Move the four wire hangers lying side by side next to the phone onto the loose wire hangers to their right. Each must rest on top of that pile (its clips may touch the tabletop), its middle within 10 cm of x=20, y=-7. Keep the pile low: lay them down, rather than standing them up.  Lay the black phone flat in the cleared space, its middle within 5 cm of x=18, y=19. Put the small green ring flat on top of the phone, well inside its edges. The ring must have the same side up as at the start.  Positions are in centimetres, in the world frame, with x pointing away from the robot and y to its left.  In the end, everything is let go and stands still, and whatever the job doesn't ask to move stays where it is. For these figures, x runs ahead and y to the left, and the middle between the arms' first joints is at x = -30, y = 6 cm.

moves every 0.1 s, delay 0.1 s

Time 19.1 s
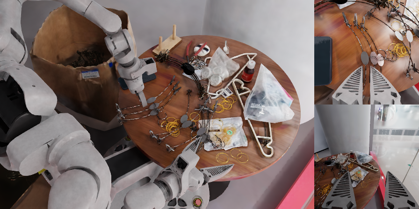C553 R553725370566537565571499429119e455679241 L492771448520598500540492409021e414630470

L501504501
L501505502
L501504501
L501503501
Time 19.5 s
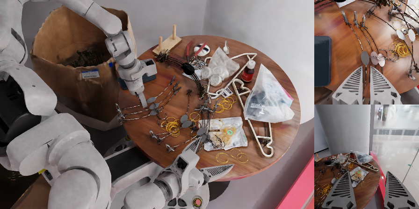C553 R553725370566537565571499429119e455679241 L492772448520598500540492409021e415631470

L502503501
L502502501
hold
hold
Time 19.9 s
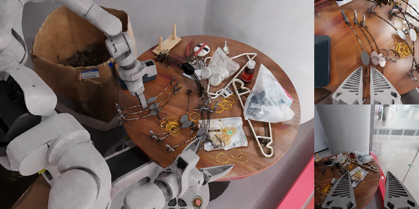C553 R553725370566537565571499429119e455679241 L492773448520598500540492409021e415631470

hold
hold
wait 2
L500500500500500500479
L500500500500500500479
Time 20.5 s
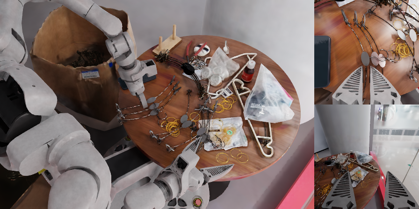C553 R553725370566537565571499429119e455679241 L492773449520598500540492409013e415631470

L500500500500500500495
hold
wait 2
L500490500
L500481500
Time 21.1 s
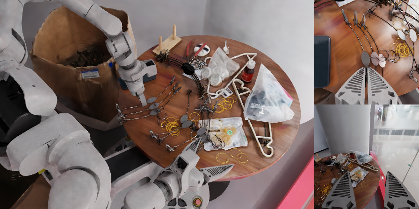C553 R553725370566537565571499429119e455679241 L492773449520598500540492409003e415631470

L499471500
L499467500
L500472501
L500480501
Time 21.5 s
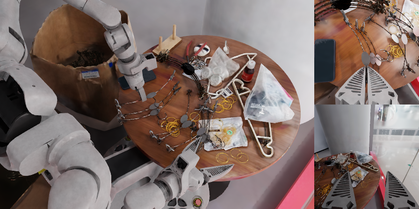C553 R553725370566537565571499429119e455679241 L492763449520598500541492409003e412626469

L498489500
L498495499
L498498499
L498499499
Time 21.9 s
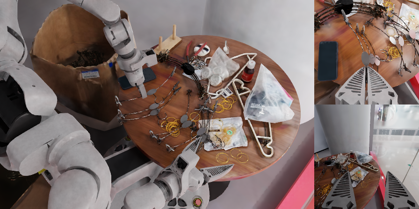C553 R553725370566537565571499429119e455679241 L492760449521598500540492409003e411624469

L498499499
L498499499
L498499499
L498499499
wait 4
L507494494499499500498
L515488488499498499498
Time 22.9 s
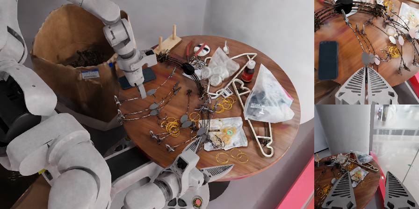C553 R553725370566537565571499429119e455679241 L492759448520598500540492409003e411624468

L525486484499497498498
L529488481498496498498
L528490481498497499498
L528495481498497499498
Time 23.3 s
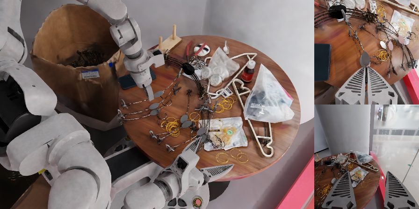C553 R553725370566537565571499429119e455679241 L501753441522598498544488411003e417621467

L530498479498496499498
L530500478498496499498
L521501485
L521502485499497499498
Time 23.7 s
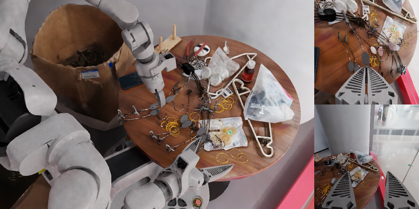C553 R553725370566537565571499429119e455679241 L512752432523597496547485413003e427621465

L526502481499496498498
L530502477498496498498
L520503484498497499498
L521503485499497499498
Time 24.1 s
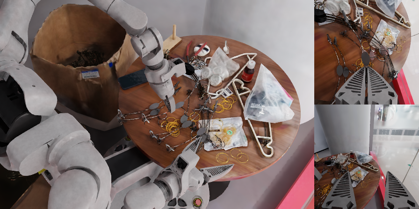C553 R553725370566537565571499429119e455679241 L521751425525597495550482415003e435622462

L526502481498497499498
L530502476498496499498
L521503484499497499498
L519511485499497499498
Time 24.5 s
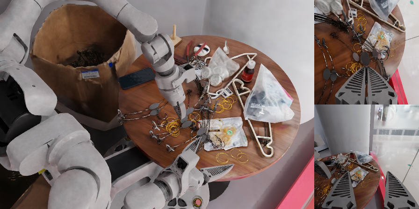C553 R553725370566537565571499429119e455679241 L531751417526596493553480418003e442625458

L522517485498497499498
L518516485498497499498
L511518490e510521498
L507519495e506521500
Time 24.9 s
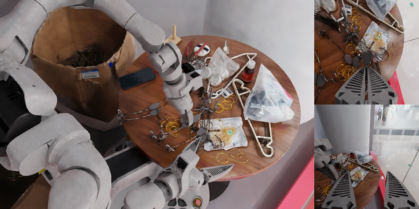C553 R553725370566537565571499429119e455679241 L538756412528596493555478420003e449629455

L503521499
L503516499
L503513499
L503511500
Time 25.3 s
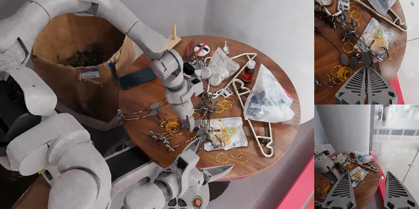C553 R553725370566537565571499429119e455679241 L539762411527596492556478420003e451635455

L502510501
L502507501
L503506501
L503507501
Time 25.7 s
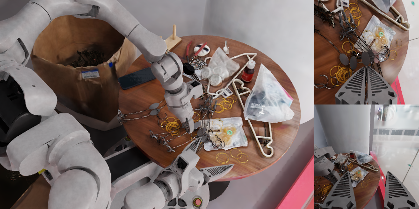C553 R553725370566537565571499429119e455679241 L538765411527596492556478420003e451636455

L503507501
L502506501
L503505501
L503504501
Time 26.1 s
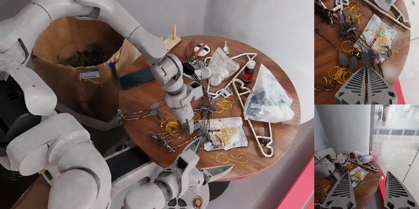C553 R553725370566537565571499429119e455679241 L539767411527596492556478420003e452637455

L503502501
L502501501
L502501501
L502501501
L502501501
L502501501
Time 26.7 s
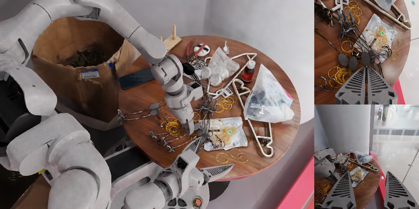C553 R553725370566537565571499429119e455679241 L539768411527596492556478420003e452638455

L501501501
hold
hold
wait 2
L500501500500500500520
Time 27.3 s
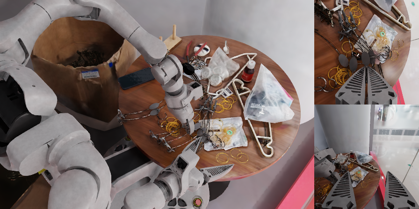C553 R553725370566537565571499429119e455679241 L539768411528596493556477420003e452638455

L500500500500500500520
L501500500500500500515
hold
hold
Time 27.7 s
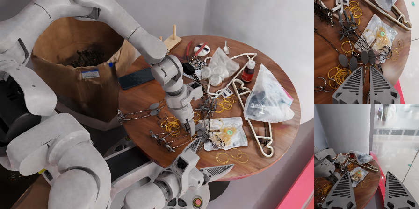C553 R553725370566537565571499429119e455679241 L539768411528596493556477420021e452638455

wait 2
L497490501501501501500
L493480502501503501500
L482478508503504501500
L473482516504505502500
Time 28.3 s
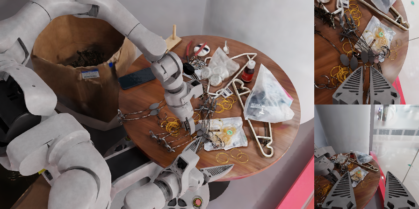C553 R553725370566537565571499429119e455679241 L537764412527596493554479419021e450635455

L476486516504504502500
L475492518503504501500
L470497519503504502500
L467498520503504502500
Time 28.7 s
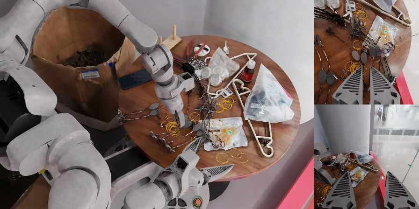C553 R553725370566537565571499429119e455679241 L527760418525597496550483415021e444630459

L480497513503503501500
L478498513503503501500
L472499517503504501500
L466499521503504502500
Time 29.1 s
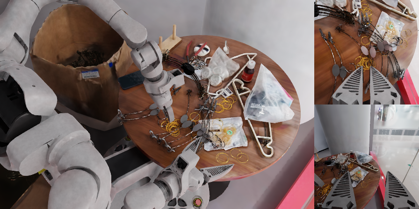C553 R553725370566537565571499429119e455679241 L517760423523597498547487412021e437627462

L480497513502502501500e488487502
L481500513502502501500e489487501
L478501518503504500500
L474502519503504501500
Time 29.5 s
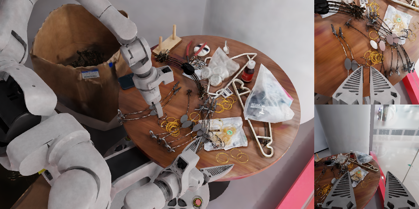C553 R553725370566537565571499429119e455679241 L507762430521598501543491410021e430624464

L481501512502502501500
L487503510502502501500
L487505511502503501500e495495500
L487506510e496494499
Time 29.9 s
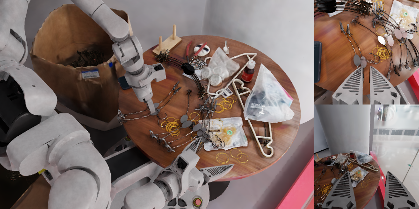C553 R553725370566537565571499429119e455679241 L499764435520598503541495409021e425624466

L491502508501502500500
L493501506
L494502504501501500500
L495502503
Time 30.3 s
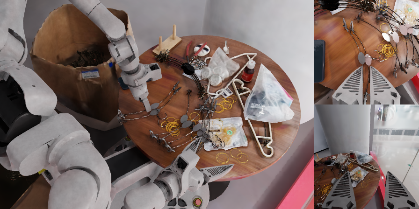C553 R553725370566537565571499429119e455679241 L496765438520598504539496408021e424623466

L495502503501501501500
L495502503e502496498
L495502504
L499500505501501500500
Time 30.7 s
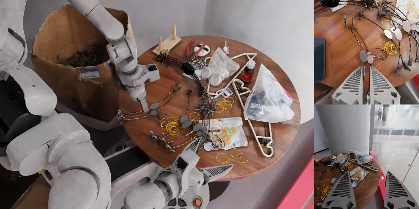C553 R553725370566537565571499429119e455679241 L493767439518598504538497408021e423623466

L499500504
L499500503
hold
hold
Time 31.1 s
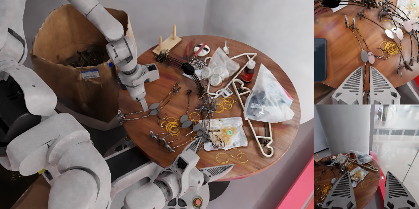C553 R553725370566537565571499429119e455679241 L493767440519598505538498407021e423622466

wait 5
L500506501
L501510501
L500511499500500501500
L501510499
L502508499
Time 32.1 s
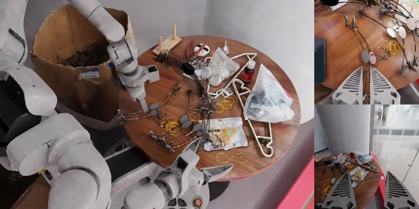C553 R553725370566537565571499429119e455679241 L493770441518598505537498407021e425624466

L502507499501499500500
L502505499
L501505500
L501505500
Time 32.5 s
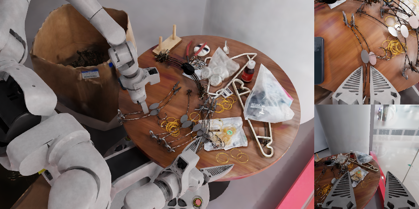C553 R553725370566537565571499429119e455679241 L493772441518598506537499407021e427625466

L501504501e507499497
L501504500e508499497
L504501501500500500500
L504501500
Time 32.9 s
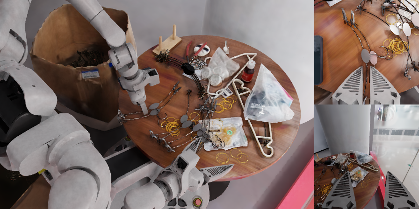C553 R553725370566537565571499429119e455679241 L493774441517598506537499407021e428625465

hold
L500500497
L499500497
L499500497
L499501497
L499501497
L499500497
L499500497
L499500497
L499501497
L499501497
L500500498
L500500498
L499501498500499500479
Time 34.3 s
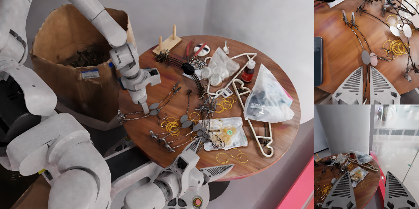C553 R553725370566537565571499429119e455679241 L494774442517598506537500407021e429625465

L499501498500499500479
hold
hold
hold
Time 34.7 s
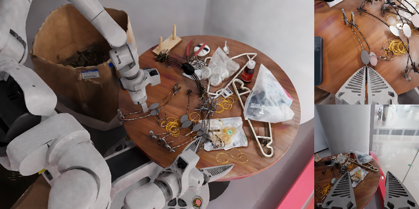C553 R553725370566537565571499429119e455679241 L494774441517598506538500407002e429625465

hold
L500490500
L500480500
L502469501
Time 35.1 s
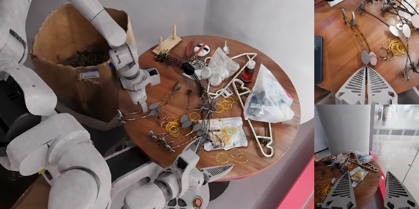C553 R553725370566537565571499429119e455679241 L493772441517598506539499408002e428624465

L501464501
L501470502
L501479503
L501489502
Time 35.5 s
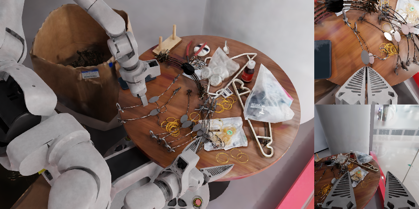C553 R553725370566537565571499429119e455679241 L494761441517598506539499408002e424617464

L501495501
hold
hold
hold
hold
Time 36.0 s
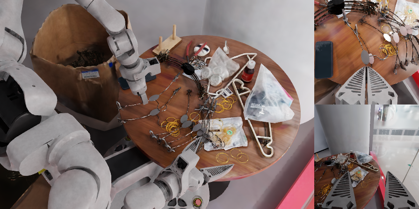C553 R553725370566537565571499429119e455679241 L494759441517598506538499408002e423616464

hold
hold
L507494494499499500498
L514488487497498499498
L522487483496496498498
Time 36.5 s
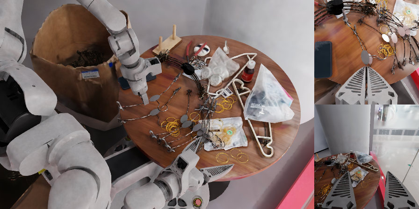C553 R553725370566537565571499429119e455679241 L495758439517598505539498408002e424615463

L526489481496495497498
L527491482497495497498
L527495480497495498498
L529498479496495498498
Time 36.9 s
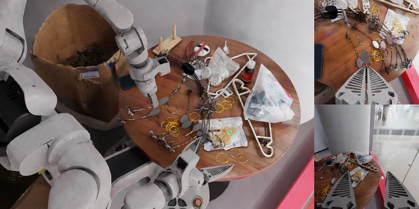C553 R553725370566537565571499429119e455679241 L505752431520598501544492411002e429614461

L529501478496495498498
L520502485497497498498
L520503484497497498498e511512500
L526502479496495498498
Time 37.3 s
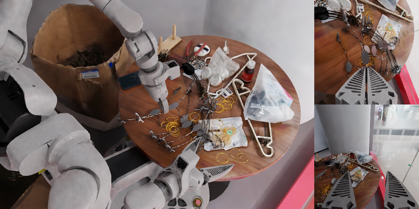C553 R553725370566537565571499429119e455679241 L515751423523597497548486413002e435615459

L528504477495494498498
L519504485497496498498
L518512486497496498498e511520501
L521517483496496498498e514527501
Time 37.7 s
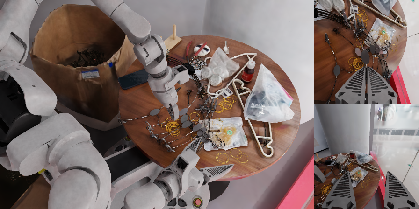C553 R553725370566537565571499429119e455679241 L525752416526596494552481417002e441620458

L515519487497497499498
L508520493
L506519497
L505519498
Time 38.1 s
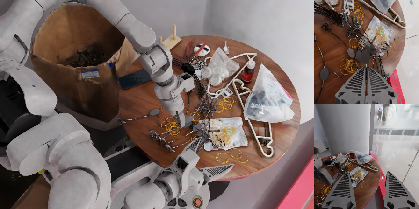C553 R553725370566537565571499429119e455679241 L530758411527596492554478419002e445627458

L504515498e504517502
L503513499e501516503
L500512501
L500510502
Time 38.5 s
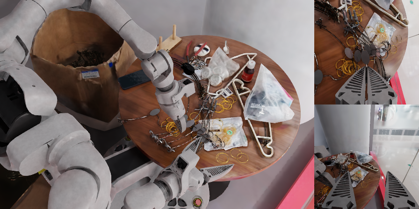C553 R553725370566537565571499429119e455679241 L531763410527596491554477419002e446632458

L501507502
L502507501
L502507500
L501507500
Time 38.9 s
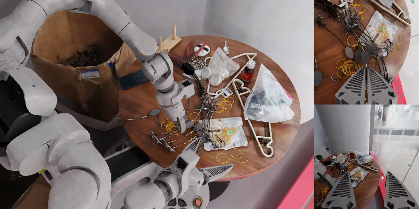C553 R553725370566537565571499429119e455679241 L531765411527596492554478419002e447634458

L501506500
L501506501
L501504501
L501503500
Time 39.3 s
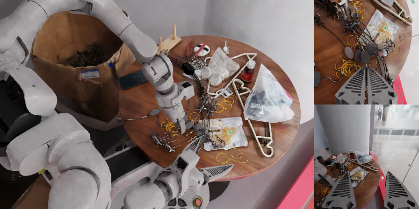C553 R553725370566537565571499429119e455679241 L531767411527596492554477419002e447635458

L501502500
L501502500
L501502500
L501502500
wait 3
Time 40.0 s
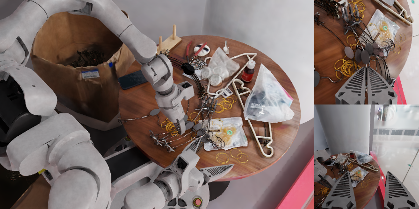C553 R553725370566537565571499429119e455679241 L531768411527596492555477419002e447635458

hold
L501500501500499500520
L501500501500499500520
L500500500500500500516
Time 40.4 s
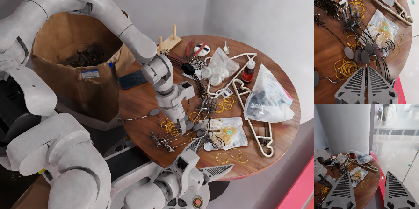C553 R553725370566537565571499429119e455679241 L531768411528596492555477420012e447635458

hold
hold
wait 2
L496490501502501501500
L493480503503502501500
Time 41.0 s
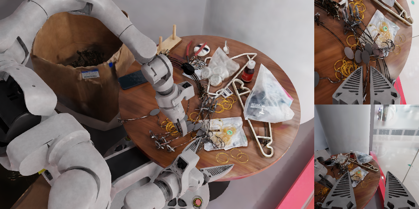C553 R553725370566537565571499429119e455679241 L531767411528596492555478419021e447634458

L484477509504504502500
L474481516505505503500
L475487515505504502500
L475493516505504502500
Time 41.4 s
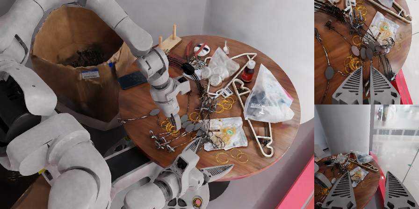C553 R553725370566537565571499429119e455679241 L524761414525597496551483416021e443629459

L471497519505504502500
L468498521505504502500
L480498514503502501500
L481501514503503501500
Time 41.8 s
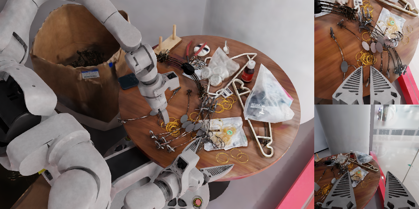C553 R553725370566537565571499429119e455679241 L513760421522597501548490413021e437625462

L474505519504504502500e490488501
L471506519504504503500e490486500
L486499513504503501500
L489502510503503500500
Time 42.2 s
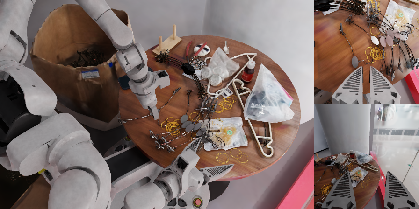C553 R553725370566537565571499429119e455679241 L504763427520598505544495410021e433622463

L488507511503502501500
L488507510502502501500e501493497
L490506508e503490495
L497501507502502500500
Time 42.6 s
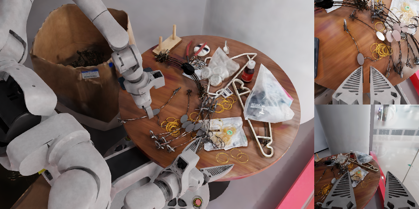C553 R553725370566537565571499429119e455679241 L498766431518598507541499409021e432621463

L499500506
L498501505
L497502505
L497502504501501500500e504494496
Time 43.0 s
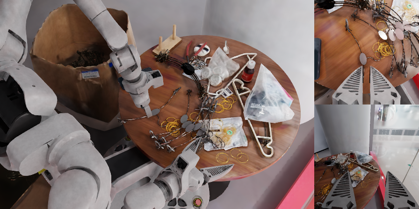C553 R553725370566537565571499429119e455679241 L497767433518598508540500408021e433620462

L496502503e506492494
L500500503
L500500503
hold
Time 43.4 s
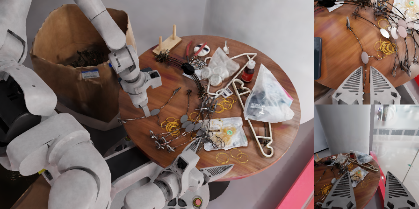C553 R553725370566537565571499429119e455679241 L495768434518598509539501408021e434618461

hold
L501499501
L501499501
L501499500
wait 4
L501505500500500501500
L501509501
L500510500
